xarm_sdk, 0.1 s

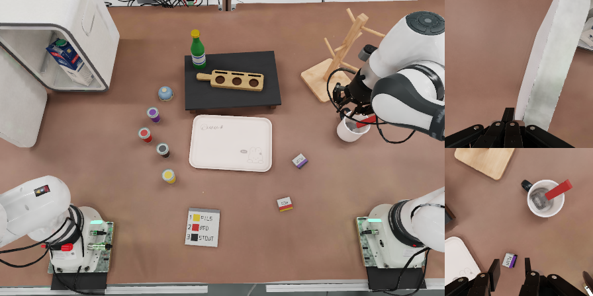R 308 -335 263, 0 0 -100, -49 -87 0, 36. L 380 809 381, 0 2 -100, 26 -97 -2, 1. Camera -96 26 1037, 35 1 -94, -1 -100 -2
right.set_servo_cartesian([308.3, -335.2, 263.2, -179.9, 0.0, -29.5])
right.set_gripper_position(345)
left.set_servo_cartesian([379.5, 809.4, 381.1, -178.9, -0.3, 15.1])
left.set_gripper_position(6)

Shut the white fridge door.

right.set_servo_cartesian([308.4, -335.3, 263.2, -179.9, -0.1, -29.6])
left.set_servo_cartesian([375.0, 757.5, 373.5, -179.8, 0.1, 20.3])
left.set_gripper_position(3)
